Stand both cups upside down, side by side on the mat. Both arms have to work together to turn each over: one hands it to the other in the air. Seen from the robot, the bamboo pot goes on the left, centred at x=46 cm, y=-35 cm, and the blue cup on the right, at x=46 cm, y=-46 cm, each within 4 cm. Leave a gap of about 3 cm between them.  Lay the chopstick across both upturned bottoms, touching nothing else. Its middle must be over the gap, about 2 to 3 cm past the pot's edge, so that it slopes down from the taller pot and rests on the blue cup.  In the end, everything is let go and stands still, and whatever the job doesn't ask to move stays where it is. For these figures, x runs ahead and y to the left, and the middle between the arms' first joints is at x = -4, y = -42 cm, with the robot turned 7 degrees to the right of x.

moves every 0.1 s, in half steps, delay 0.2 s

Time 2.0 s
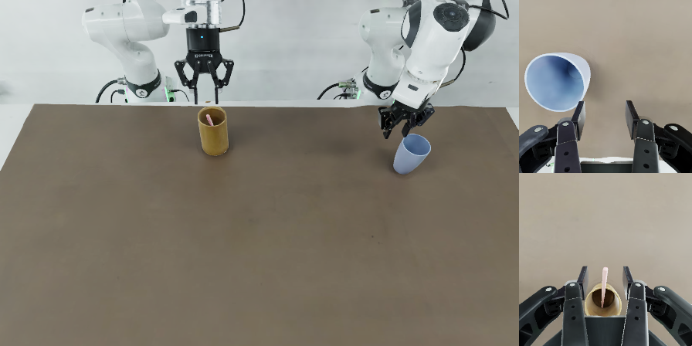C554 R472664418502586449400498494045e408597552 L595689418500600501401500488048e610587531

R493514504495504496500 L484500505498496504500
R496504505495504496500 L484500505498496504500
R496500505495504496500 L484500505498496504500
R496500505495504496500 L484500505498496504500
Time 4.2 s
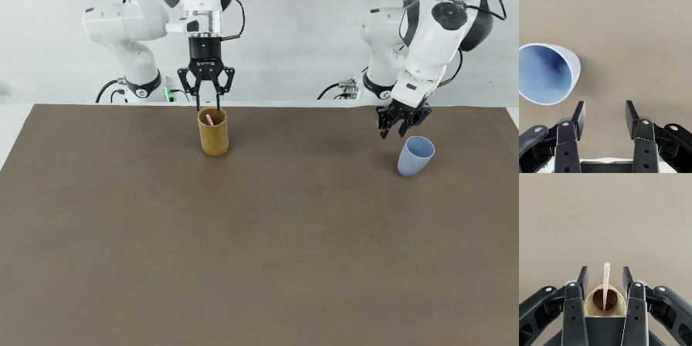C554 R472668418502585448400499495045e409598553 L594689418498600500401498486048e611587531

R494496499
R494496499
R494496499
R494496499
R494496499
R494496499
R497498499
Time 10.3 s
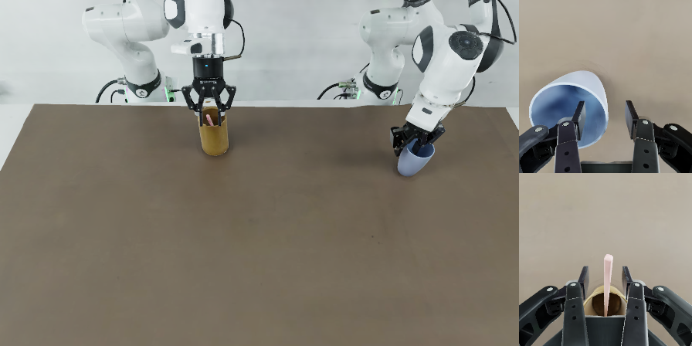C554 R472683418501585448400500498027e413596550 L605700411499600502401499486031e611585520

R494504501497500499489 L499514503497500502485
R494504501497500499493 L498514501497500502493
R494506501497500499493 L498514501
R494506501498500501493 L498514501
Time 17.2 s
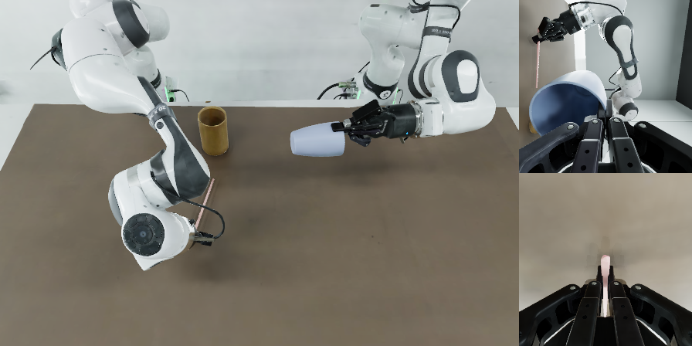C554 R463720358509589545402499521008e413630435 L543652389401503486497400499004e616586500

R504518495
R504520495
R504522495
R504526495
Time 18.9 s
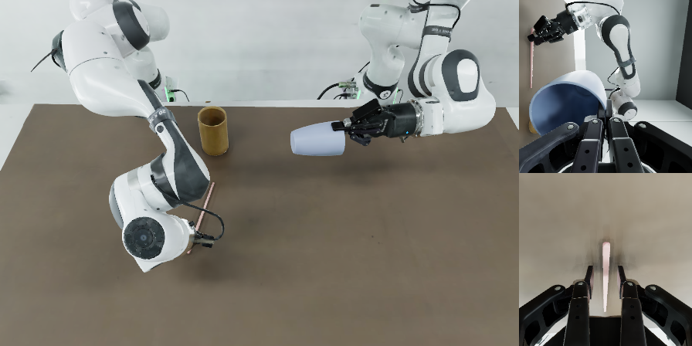C554 R462721358508589545402499521033e413631434 L543651389401503486497400500004e617586501

R506462501
R507442503499500498500
R521426511496500486540
R536414520493502474540
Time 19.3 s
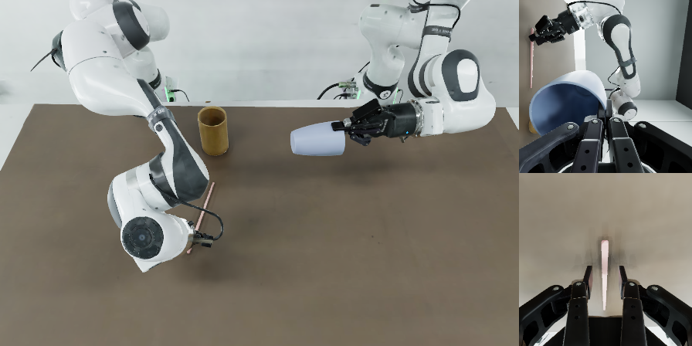C554 R462719357508589545402498521034e413629435 L543651389401503486497400499004e617586501

R555410536489502455540
R563412548486502443540
R562418562483502438528
R559424572481502436515
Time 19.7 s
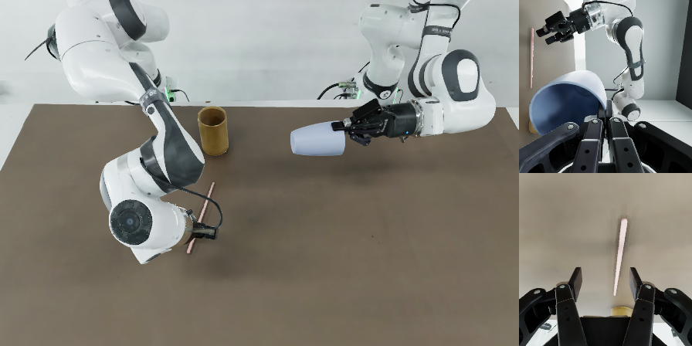C554 R470707357524588541404516523073e410623439 L543651389401503486497400500004e617586501

R558428575481502436500
R558432575480502437500
R557436573478504438500
R557438568478506438500
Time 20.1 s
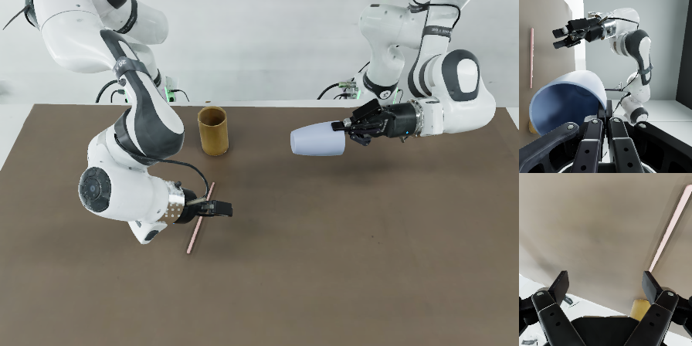C554 R480695362550579534414545522089e403611446 L543651389401503486497400499004e617586501

R556438567477506441500
R553440563477508441500
R553440559477508441500
R554442556476510442500
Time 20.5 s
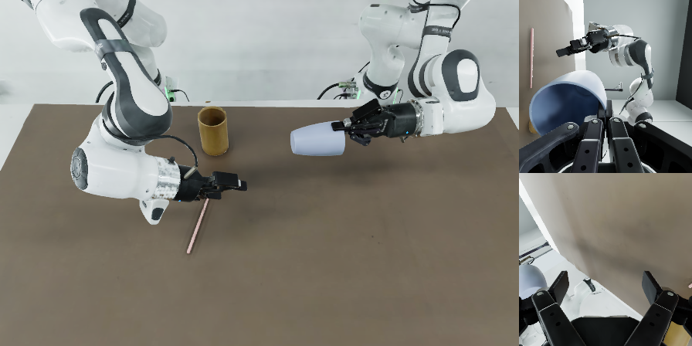C554 R493682370578556527439577517089e398602456 L543651389401503486497400500004e617586501

R553444554477510444500
R553444552477510444500
R551450548480510449500
R552456545480510453500
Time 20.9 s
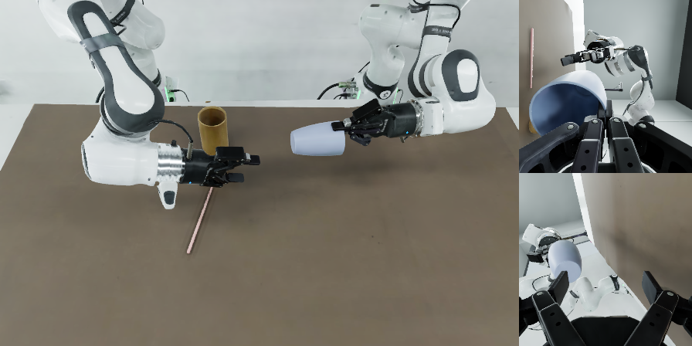C554 R503671377592533522465593511089e396599460 L543651389401503486497400499004e617586501

R553462540485510460500
R555468536488508465500
R556478529490508473500
R559486522492506476500
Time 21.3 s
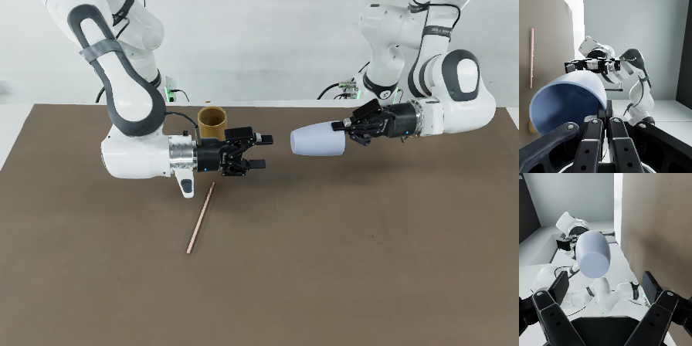C554 R513663382598511517488599504089e395598462 L543651389401503486497400500004e617586501

R562498516495506484500
R566508511496506490500
R567510505498508497500
R566508499496508498500
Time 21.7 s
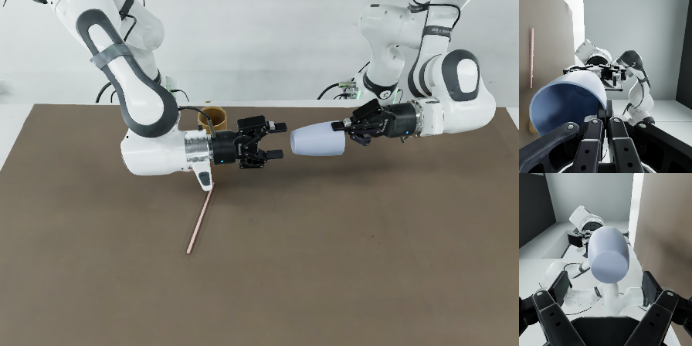C554 R523659387599500517500600501089e396600460 L543651389401503486497400499004e617586501

R556506496497508499500
R546506495497508499500
R532508492499508498500
R522510491499508498500
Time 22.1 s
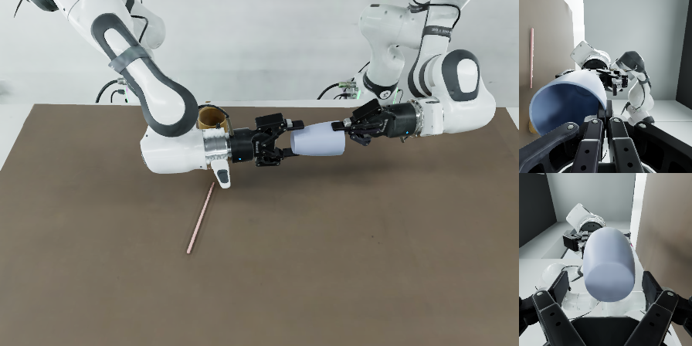C554 R532659389599500517500600501089e399601457 L543651389401503486497400499004e617586501

R513512490499508498500
R507512489499508498500
R504512488497508499500
R504510491497508499500
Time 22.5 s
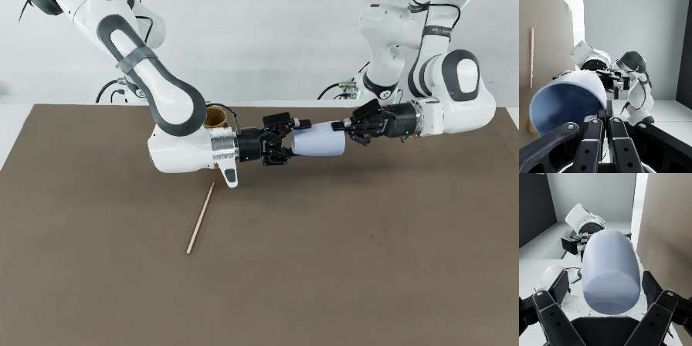C554 R534659389599500517500600501089e399602456 L543651389401503486497400499004e617586501

R504510491497508499500
R505512492497508499500
R505512492497508499500
R505512492497508499500
R505512492498508501500
R503512493498506501500
R502512496
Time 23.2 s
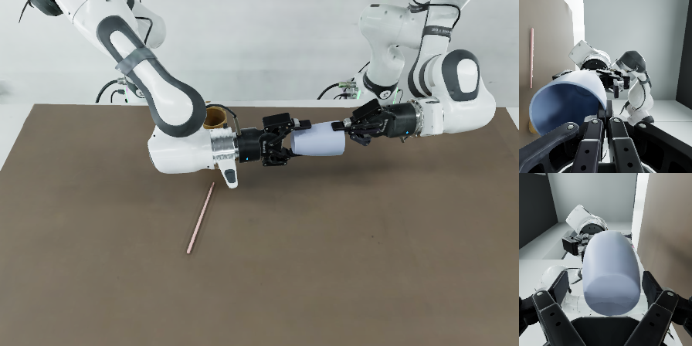C554 R534659388599499516501600501089e399602456 L543651389401503486497400499004e617586501

R501510497
R501510497
R501510497
R501510497
R501510497
R501510497
R502508499
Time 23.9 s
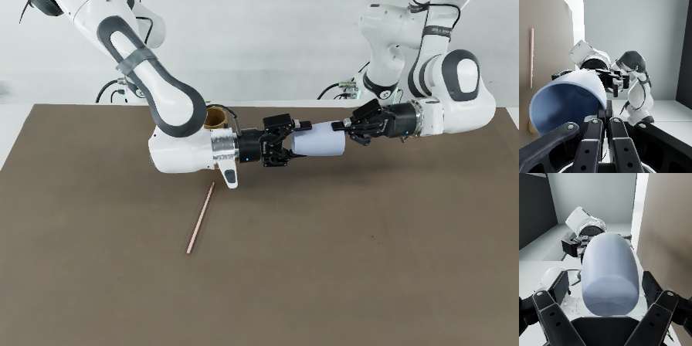C554 R534659388599499515500600501089e400602456 L543651389401503486498400499004e617586501

R501506502
R498504501
R498504501
R498504501
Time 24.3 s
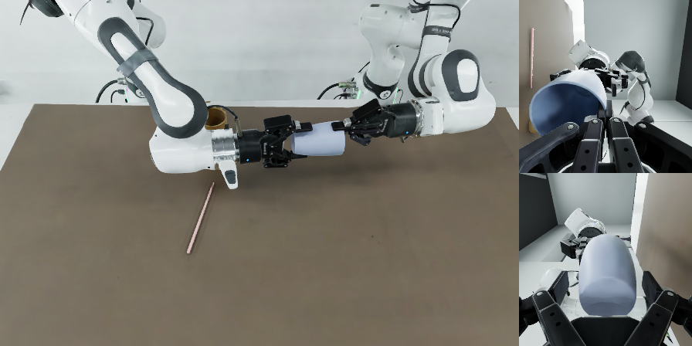C554 R534660388599499514501600500089e400602455 L543651389401503486498400499004e617586501

R498504501
R498504501
R498504501
R498504501500502500460
R499504503500502500460
R499504503500500500460
R499502503498500501460
R500500504500500500460
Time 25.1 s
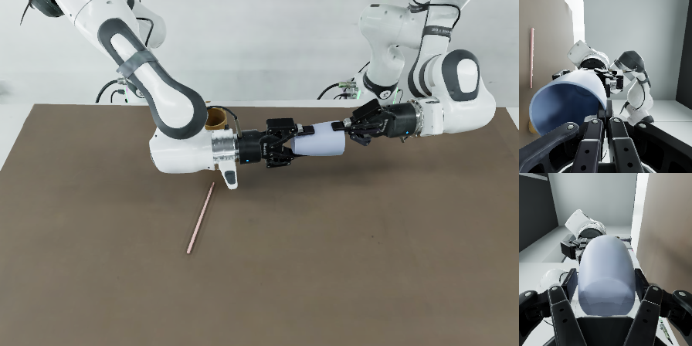C554 R534660387599499513501600500065e400603455 L543651389401503485498400499004e617586501

R500500504500500500460
R500500504500500500460
R501500506
R501500506 L500500500500502500532
